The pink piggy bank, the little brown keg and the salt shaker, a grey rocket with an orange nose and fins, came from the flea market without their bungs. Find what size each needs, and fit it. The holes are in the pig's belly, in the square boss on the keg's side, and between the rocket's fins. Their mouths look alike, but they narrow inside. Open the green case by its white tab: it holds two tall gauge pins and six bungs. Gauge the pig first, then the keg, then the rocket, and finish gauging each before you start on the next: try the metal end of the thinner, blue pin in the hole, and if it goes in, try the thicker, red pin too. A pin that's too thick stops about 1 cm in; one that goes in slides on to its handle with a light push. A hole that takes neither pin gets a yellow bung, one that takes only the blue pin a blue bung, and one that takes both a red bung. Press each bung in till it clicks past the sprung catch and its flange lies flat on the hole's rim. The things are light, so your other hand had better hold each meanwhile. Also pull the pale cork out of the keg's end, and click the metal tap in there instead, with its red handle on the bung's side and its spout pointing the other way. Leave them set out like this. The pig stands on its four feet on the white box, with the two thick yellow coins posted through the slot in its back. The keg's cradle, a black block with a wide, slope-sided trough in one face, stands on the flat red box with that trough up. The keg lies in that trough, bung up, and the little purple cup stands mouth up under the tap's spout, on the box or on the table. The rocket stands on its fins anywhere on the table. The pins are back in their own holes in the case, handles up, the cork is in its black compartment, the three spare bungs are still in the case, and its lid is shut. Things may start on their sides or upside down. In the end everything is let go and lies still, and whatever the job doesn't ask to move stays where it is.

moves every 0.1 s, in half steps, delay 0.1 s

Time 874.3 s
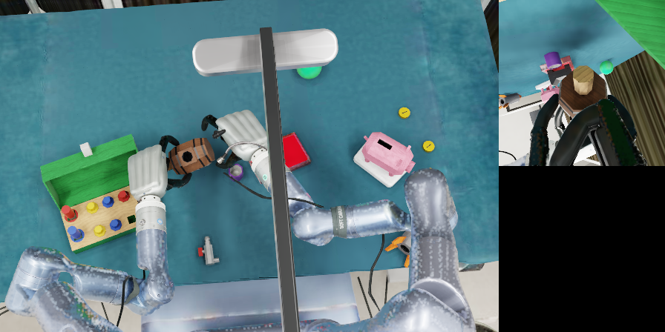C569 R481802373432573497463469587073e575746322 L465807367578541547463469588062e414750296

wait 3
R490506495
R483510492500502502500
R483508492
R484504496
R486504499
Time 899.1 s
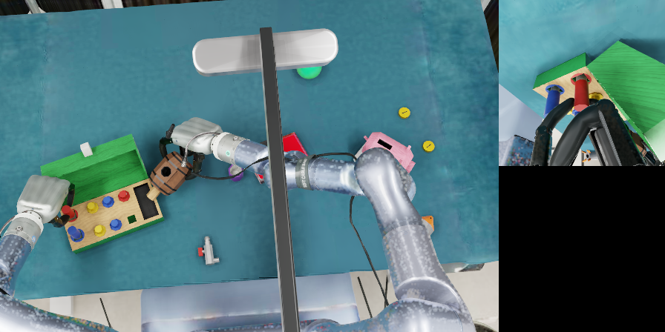C569 R462815367452574453429499570062e556734329 L403819342550587493515500599017e391710284

L500460502
L500460502
L517466506494498499490
L535472510488498501490
L554468518490500499490
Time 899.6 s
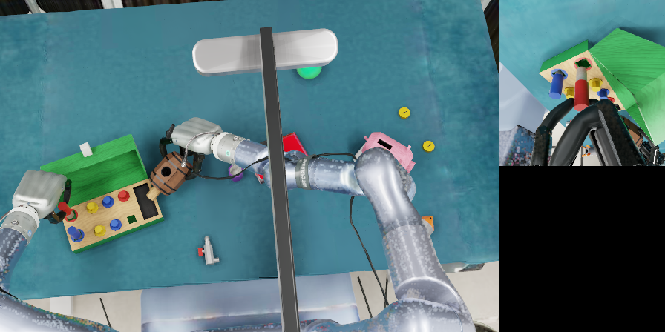C569 R462815367452574453429499570062e556734329 L405811342549587490514504599017e392701284

L560464518
L543476513498498498490
L545480513500498496490
L557476516505500494490
L566470519507500493490
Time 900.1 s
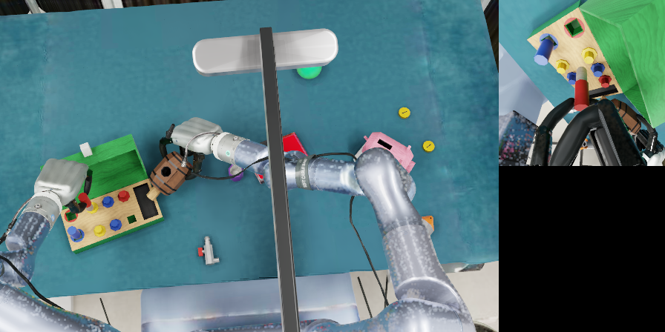C569 R462815367452574453429499570062e556734329 L418805345550586487514507599017e396694289

L564472521511500493490
L568474523513502489490
L572478524513502487490
L543486515509502493490
L543486515511502493490
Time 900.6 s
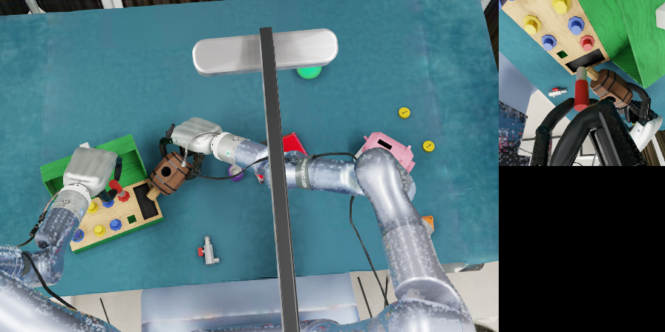C569 R462815367452574453429499570062e556734329 L433799350555583494516497599017e398696293

L556484520517502490490
L556484518515502490490
L547486515513502489490
L543486517515502490490
L539490512513504491490
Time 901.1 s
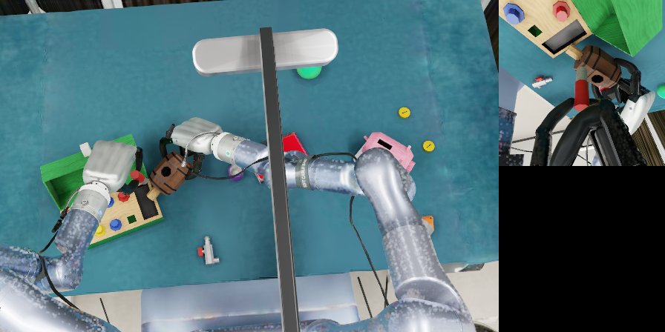C569 R462815367452574453429499570062e556734329 L445795354561579503517484597017e398703295

L523492508509502495490
L519494508506500497490
L521494508507500495490
L521494508507500495490
L515494508504500496490
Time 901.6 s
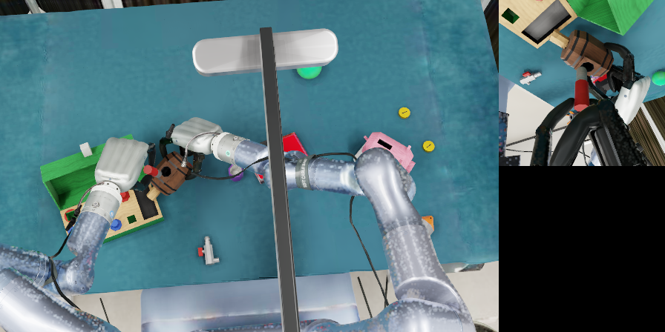C569 R462815367452574453429499570062e556734329 L451794357564576507517476596017e398709296

L514496505504502496490
L510502505
L508510503
L506510503
L504504502
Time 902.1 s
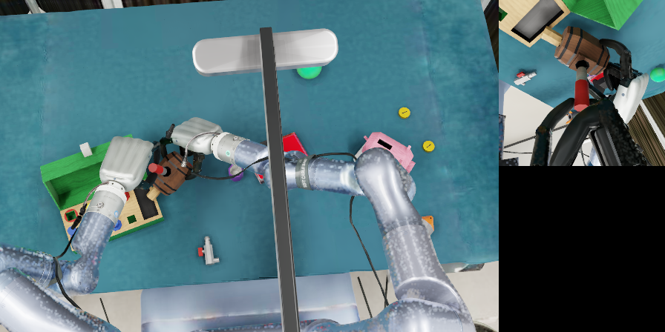C569 R462815367452574453429499570062e556734329 L453795358566575508518474595017e398712297

hold
hold
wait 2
L504502502
L506506503
L504510502
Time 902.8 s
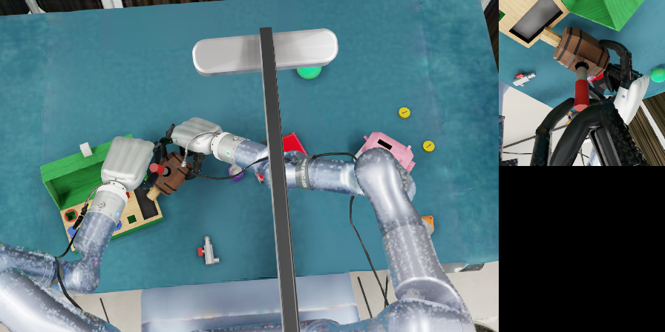C569 R462815367452574453429499570062e556734329 L453796358566575509518473595017e399713297

L504512504
L502510504
L502510502
L504510502
L504512502
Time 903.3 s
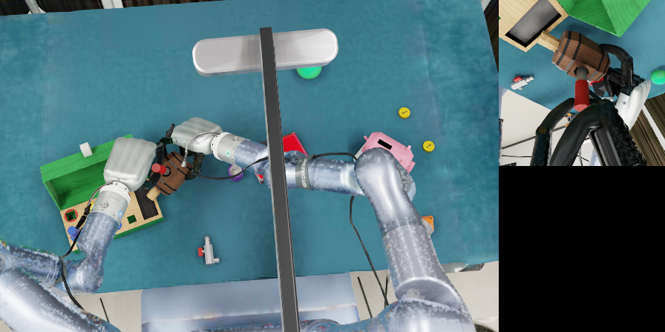C569 R462815367452574453429499570062e556734329 L454799359566575509518473595017e399716298

L502510502
L502510502
L502512502
R494498495 L500500500
R493496493 L500500500
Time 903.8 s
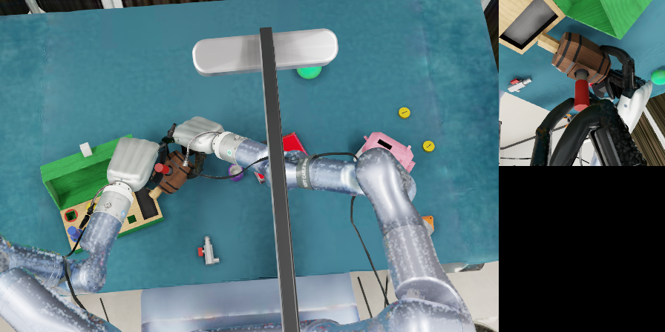C569 R463816368452574453429499571062e556734329 L455800360566574509518473595017e400718298

R494496495
R496498496
R494498495
R494498495
R494498495 L498492498
R494498495 L496482496
R496500498 L495474493
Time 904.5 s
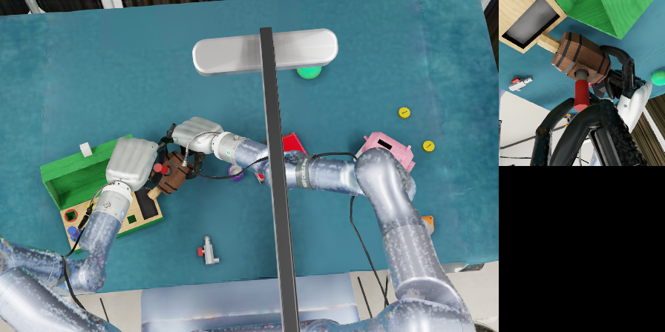C569 R462815367452574453429499571062e556734329 L454799359566575509517473595017e399717298

L497470494
R504502500 L479484492502498502490
R504500502 L461498490503492508490
R504502502 L442510482501488512490
L434514479501486512490
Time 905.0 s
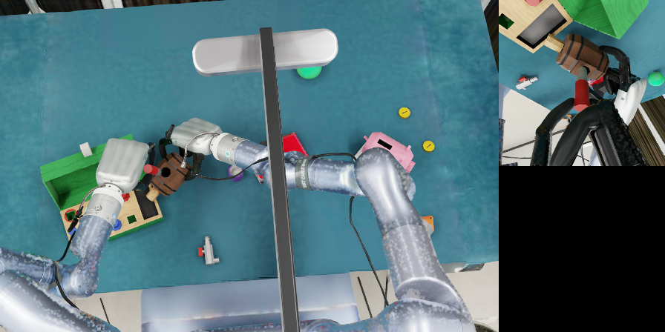C569 R461815367452574452429499570062e555734329 L449796357563577512516473595017e397713296

L451510485501490508490
L455510483499492508490
L444512478499490510490
L434514477497488512490
L436516475495492512490
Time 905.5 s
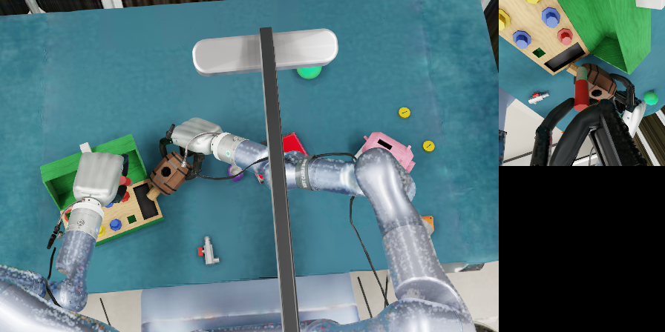C569 R462815367452574453429499570062e556734329 L435799352554582517509475596017e394713291

L432516475491496511490
L430518473489496511490
L457510483495498508490
L459514486492504503490
L445518484488508503490
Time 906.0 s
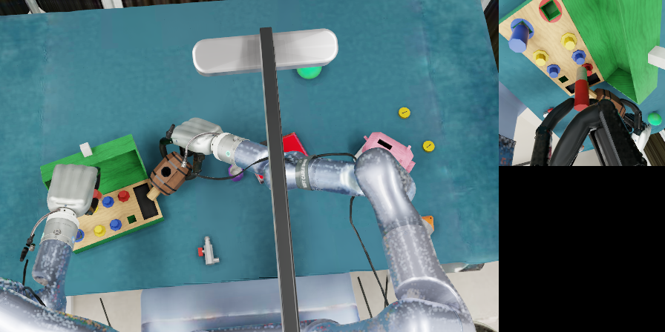C569 R462815367452574453429499570062e556734329 L421803346548587512508482598017e392709287

L439516486489508507490
L453516487490510503490
L461514490490510501490
L461512492492510503490
L475508493494508503490
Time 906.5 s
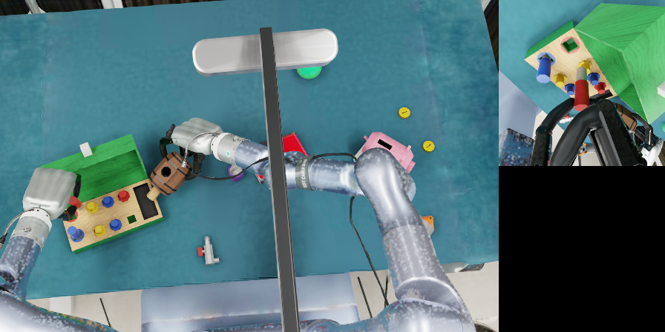C569 R462815367452574453429499570062e556735329 L409807344549587501515491598017e392703285

L480510496494508503490
L484510496492510501490
L484510496492510501490
L486508499494510501490
L486506499494508501490
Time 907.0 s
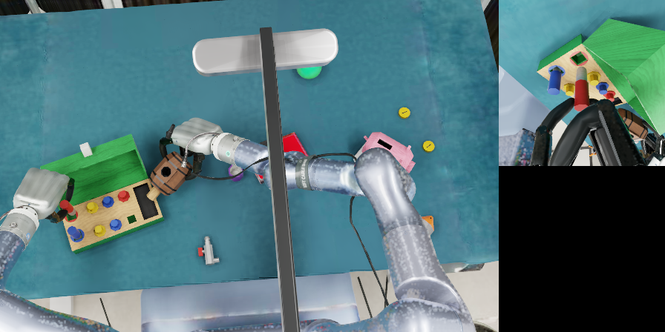C569 R462815367452574453429499570062e556735329 L405809342548587492522497598017e393702286

L494510497496506502490
L498514500
L502510500
L500504498
hold
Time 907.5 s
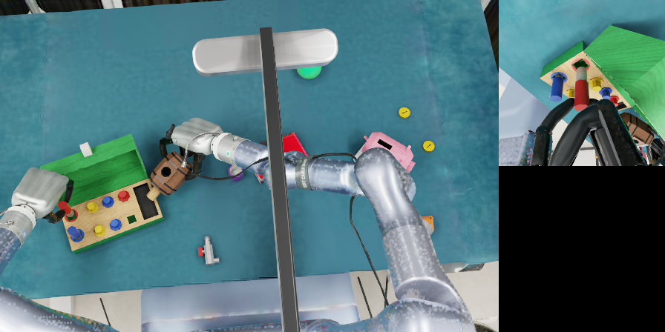C569 R462815367452574453429499570062e556735329 L404812342547587488525500597017e393703287

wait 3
L498500500
L496500498
L498504498
L498508500
L500508500
L500508500
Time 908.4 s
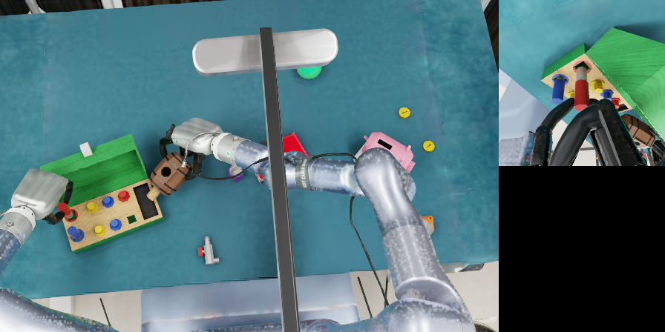C569 R462815367452574453429499570062e556735329 L403813342547587488525500597017e393704287

L500508502
L500508502
L500510502
L500512502
L498508500
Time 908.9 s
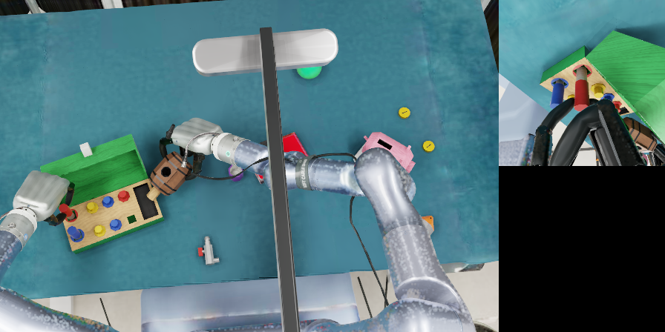C569 R462815367452574453429499570062e556735329 L403815342547587488526500597017e393706287

L498508500
L498512500
L500512500
L500512500
L498514500
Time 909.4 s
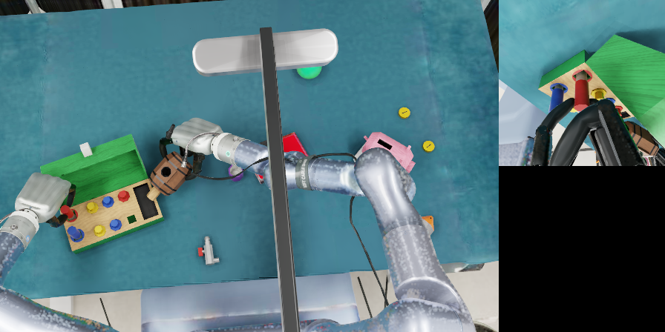C569 R462815367452574453429499570062e556735329 L403818342547587488526500597017e392709287

L498512500
L500506500
hold
L500500500
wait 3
L500500500500500500521
L500498500500500500521
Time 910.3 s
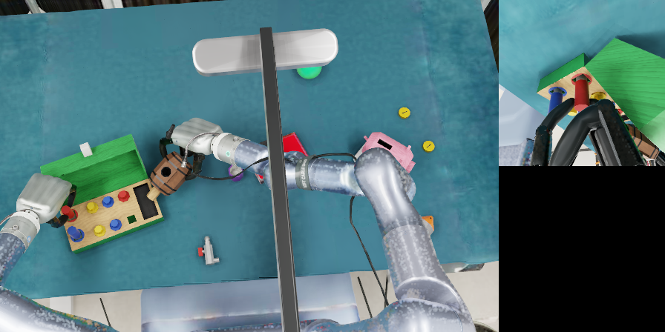C569 R462815367452574453429499570062e556735329 L403819342547587488525499597017e392711287

L500494500500500500510
L500488502502500500505
L500480502
L500474502
L498470504
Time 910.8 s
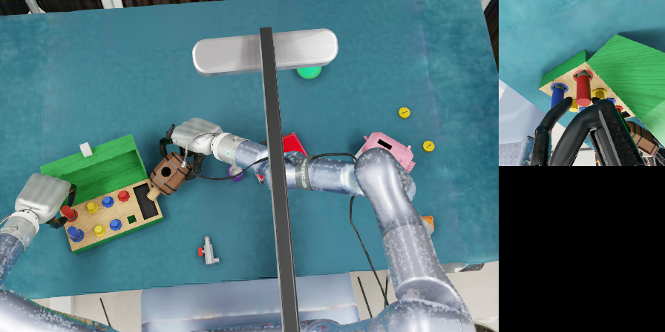C569 R462815367452574453429499570062e556735329 L403817342547587488525499597025e392708287

L500470504
L514482499499494490500
L529494495496488479500
L543502490496486477496
L554506486498484480500
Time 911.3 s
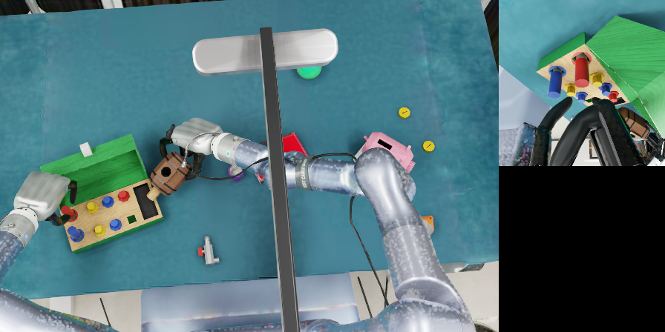C569 R462815367452574453429499570062e556735329 L407812341556582490520499598025e392705286

L562508484498484482500
L564508485498482484500
L559512490497482486500
L553516493499484488500
L528508499501490494500
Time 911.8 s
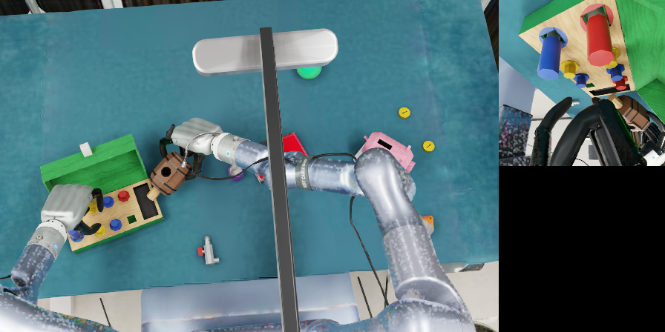C569 R462815367452574453429499570062e556735329 L423815338567574496506499600025e392709285

L522508500499488494500
L520512502499484492500
L520522500499490492500
L504524500
L498516502
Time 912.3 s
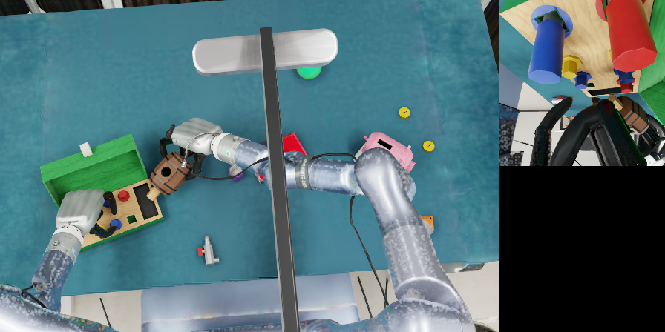C569 R462815367452574453429499570062e556735329 L428819337571570502497500600025e392716286

L500512502
L500512502
L500514500
L500510500
L500510500
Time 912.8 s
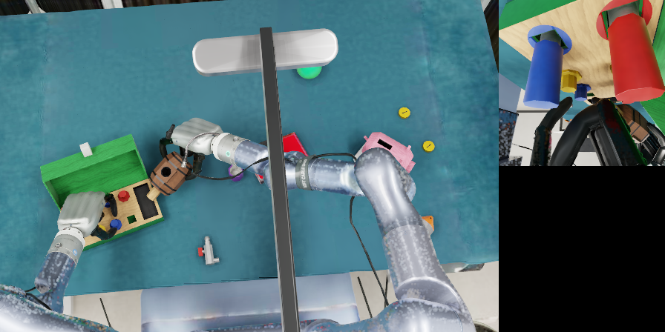C569 R462815367452574453429499570062e556735329 L428823337571570502497500600025e392720286

L500512502
L500510502
L500504500502500500475
L500500500502500500475
L500500500500500500491
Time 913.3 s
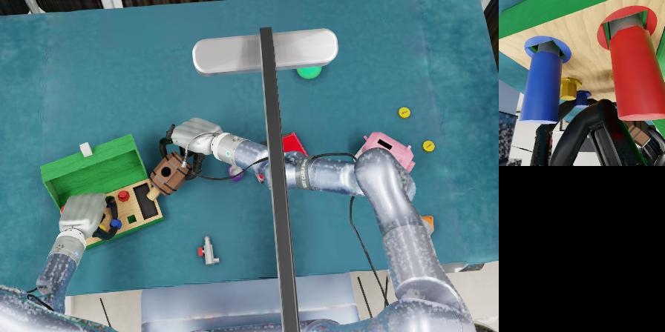C569 R462815367452574453429499570062e556735329 L428825337571570502497500600014e392721286

L500500502500500500491
L500500502500500500491
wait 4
L498488500
L498478500
L500472500
L500472502
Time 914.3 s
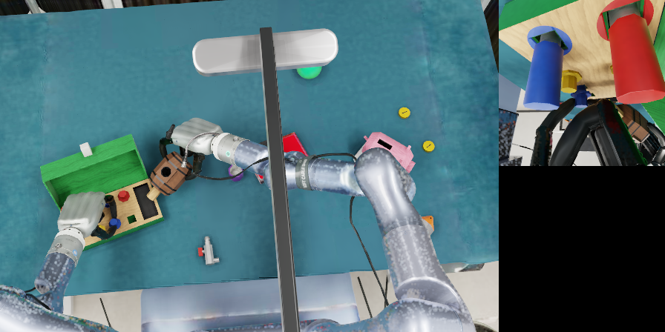C569 R462815367452574453429499570062e556735329 L428822337571570502497500600014e392720285

L507466507510498497491
L513462513519496496491
L532464523523494492491
L547466533525496491491
L560460538523500488491
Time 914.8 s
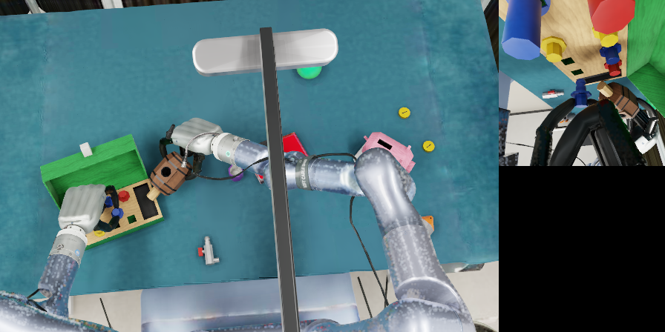C569 R462815367452574453429499570062e556735329 L432813341573567513494487599014e391720284

L564456543521502488491
L560458544515504490491
L552462540507506493491
L533474528
L526480525500504496491
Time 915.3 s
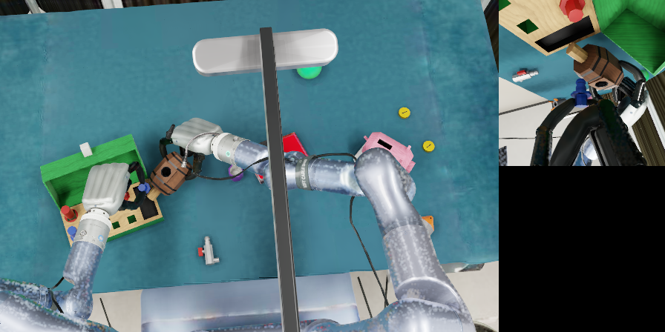C569 R462815367452574453429499570062e556735329 L446804351579559519495475597014e394725287

L524484525
L524484525502504498491
L515490514
L511494511498502498491
L511494511498504498491
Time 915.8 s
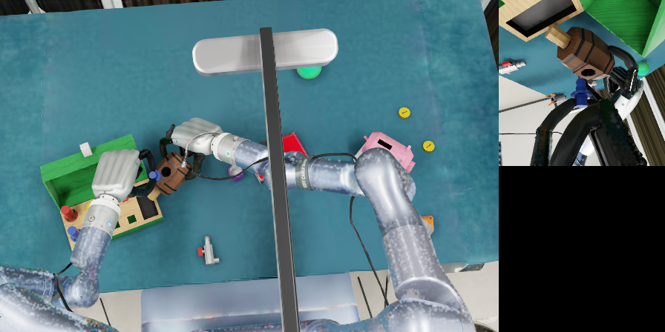C569 R462815367452574453429499570062e556735329 L451800356581557517497475597014e395723291

L513492513500504498491
L509494511500504498491
L507496509
L504504504
L504510504
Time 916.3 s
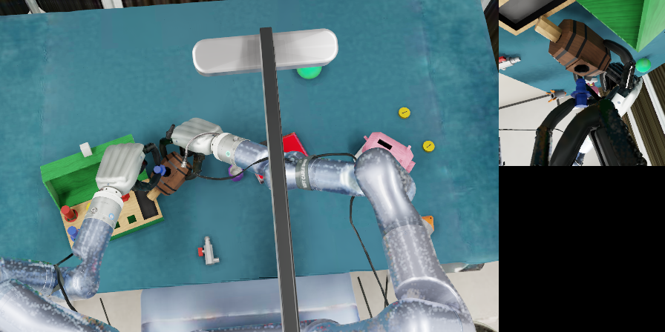C569 R462815367452574453429499570062e556735329 L454799359582555515499475597014e396721292

L504512502
L504506500
hold
hold
hold
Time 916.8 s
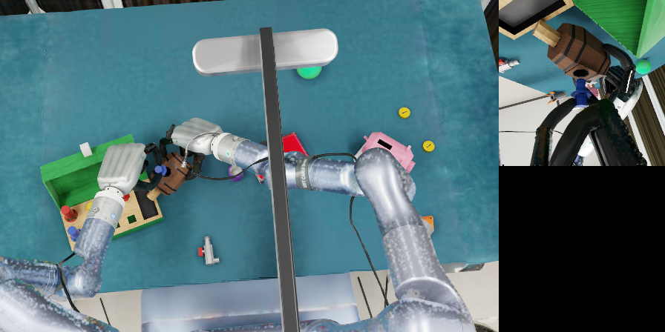C569 R462815367452574453429499570062e556735329 L454801359582555515499475597014e397723293

L504506500500502496491
L504510502501502492491
L502516500
L502516500
L502512500
L502512500
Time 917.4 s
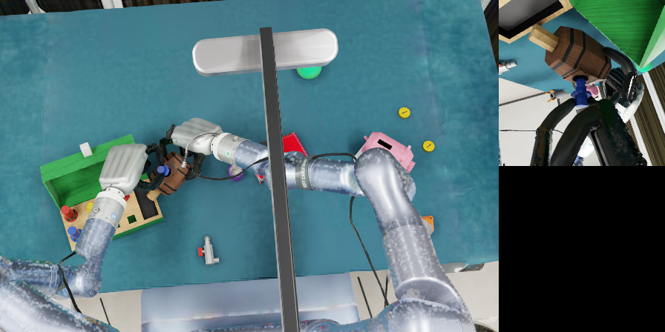C569 R462815367452574453429499570062e556735329 L455803360584552514499475597014e397726293

L502514500
L502510500
L502508500
L502510500
L502512500
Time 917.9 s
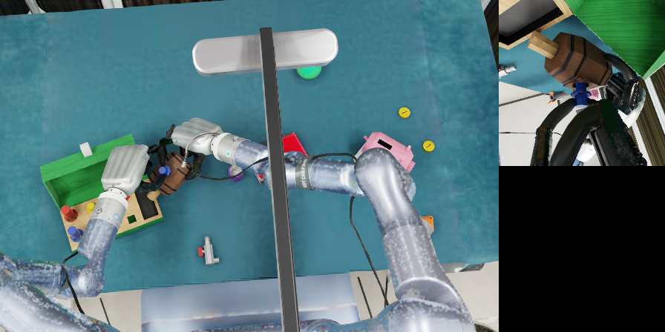C569 R462815367452574453429499570062e556735329 L455806361584552514499475597014e398728293

L504512500
L504512500
L504512500
L504512500
L504512500
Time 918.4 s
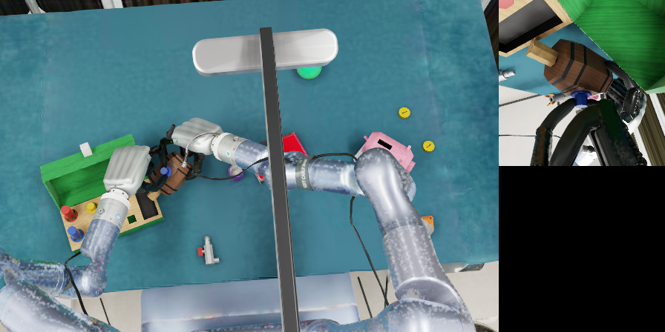C569 R462816367452574453429499570062e556735329 L456808361584552515499475597014e399730293

R496496500 L502514500
R494496497 L500500500500500500491
R492494495 L500500500
R492494497
R494496495
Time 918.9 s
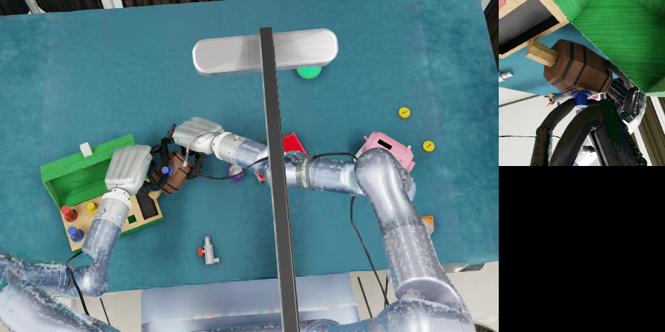C569 R462816368452574453429499571062e556735329 L456808362584552515499474597014e399731293

R494496495
R494496495
R494498495 L500504498
R494498495 L500504498
R494498495 L500500498500500500518
R494498495 L498498496500500500518
R494498495 L495496493498500500511
L491496493498500500505
L483494492
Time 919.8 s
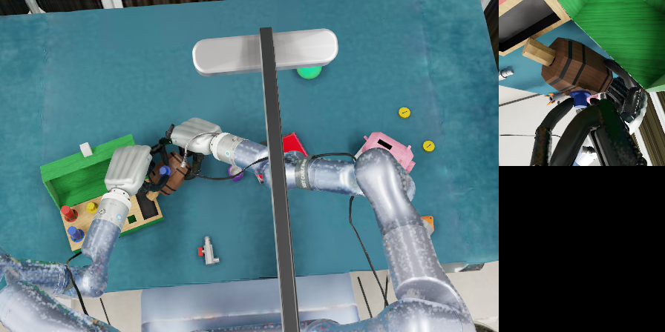C569 R461815367452574452429499570062e556735329 L456808361585551515499474597020e399730293

L477492488
R507500509501512508490 L473490485
R510498515500526516490 L473490485
R523496527500530522490 L485494490
R530492535499528526490 L492498497
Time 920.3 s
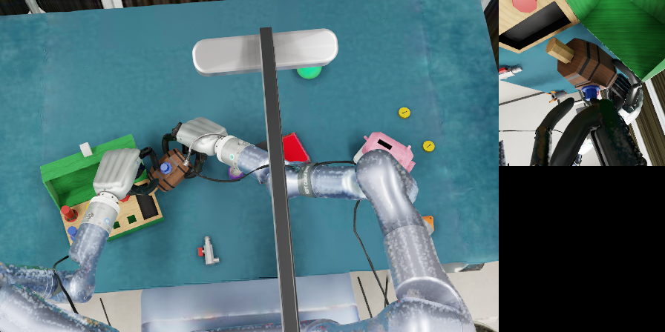C569 R462815369441569458437494578062e558737328 L451805359585551515499474597020e396727290

R544484539497524530490
R551480535497520530490
R562474523497516530490 L505488494501506494500
R566470507495510532490 L511476491499512486500
R544482503498504518490 L505484492501508492500
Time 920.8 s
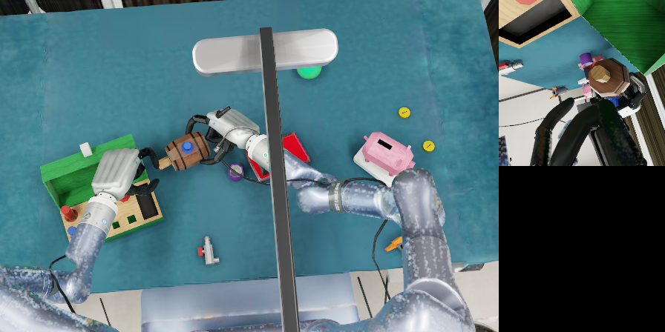C569 R474809376417546468457484589062e572747322 L453803358587547512500475597020e396726290

R543484490499502512490 L513482493501510492510
R549474471490500523490 L527470489500512482510
R550482481492500517490 L521472492501512486506
R545482475492498515490 L531472491503512486500
R545474458486496523490 L545468491506514481500
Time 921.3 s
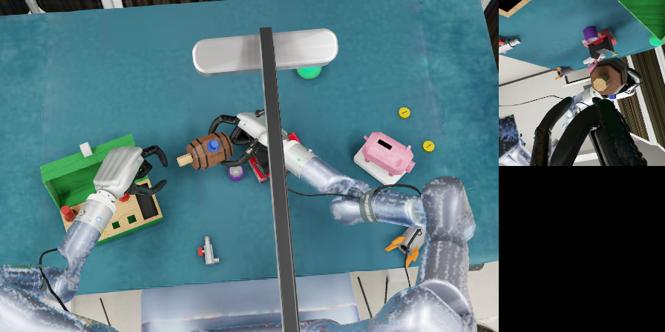C569 R485803372410527467462483591062e584747318 L458797356593535504506474596026e395723290

R542484468490498515490 L541472492506510483500
R536486468488496515490 L543474490510510485500
R532482465484494520490 L545470491512510481500
R529490471489494513490 L539478490512508483500
R522494478489494511490 L527480493513504487500
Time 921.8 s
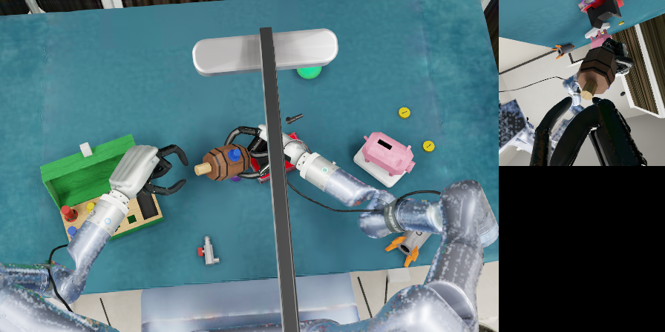C569 R494798363408506462461489592062e591744316 L469789353598520497510465593026e396728290

R518492482487494513490 L523480492515504488500
R514496483489494509490 L519480492513504489500
R511494487493496507490 L517486494511504493500
R507498493498496504490 L510490497507502495500
R507500495493496505490 L508494497507502495500
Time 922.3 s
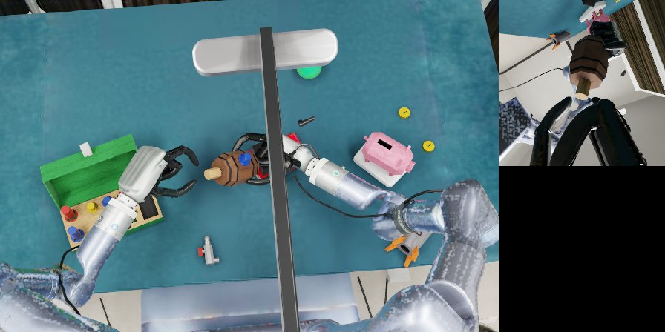C569 R498796359409493458458495591062e591743316 L474785352599512495510455589026e398734290

R503498494491496507490 L510494497511502493500
R501500492491496507490 L513494495513502493500
R503498492489496509490 L513492495513502493500
R503500492489494509490 L512492497511502493500
R501500494496496504490 L508496499506502497500
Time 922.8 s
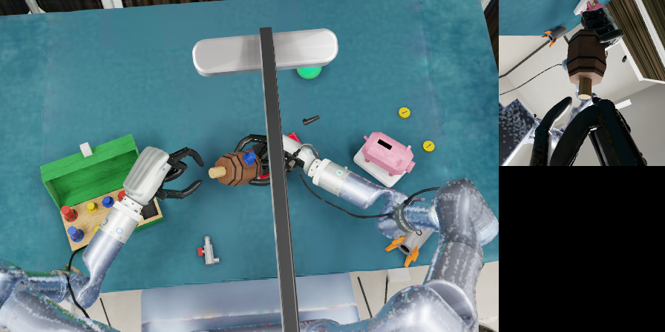C569 R499795358412482457456501590062e590744317 L477784351600507494509446584026e401740289

R498500496
hold
hold
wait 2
L512498499500498498500
L520496500
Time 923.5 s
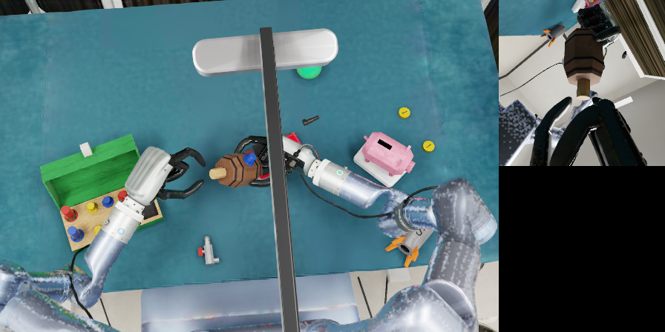C569 R499795358412481456455502589062e589744317 L478783351600507493509444582026e402742289

L516498500
L512500501
L514502499
L516502498
L512502499
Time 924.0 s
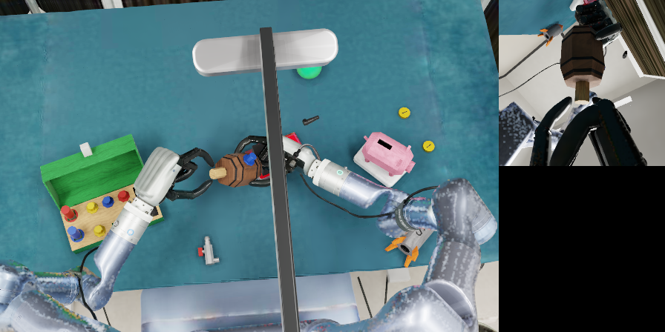C569 R499795358412481456455502589062e589744317 L482783351600506494508444582026e403743289

L512502501
L512502501
L508500499
L502500500498498500470
L500500500500498500470
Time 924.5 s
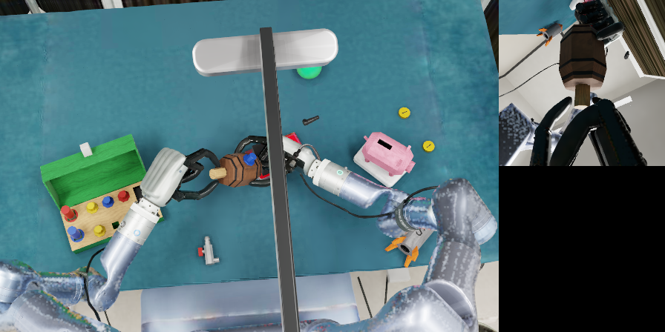C569 R499795358412481456455502589062e589744317 L484783350600506494508444583022e404744290

L498502500500500500487
L498502500500500500487
L498502502500500500487
hold
hold
